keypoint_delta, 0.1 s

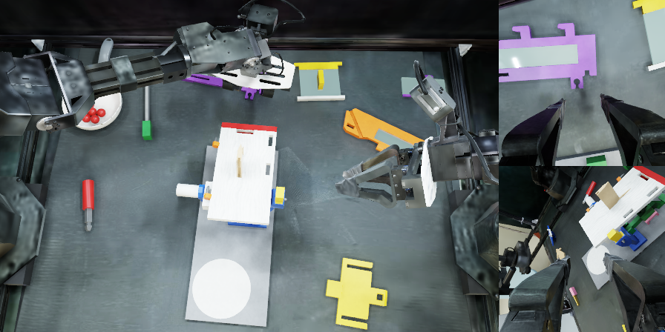R 124 594 196, -89 45 7, 40 71 58, 34. L -5 810 459, 4 97 26, 98 1 -22, 36. Camera 868, -1 94 35, 100 1 0

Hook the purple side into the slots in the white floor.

R520484496506517483497490521 L498508500501501499492499501
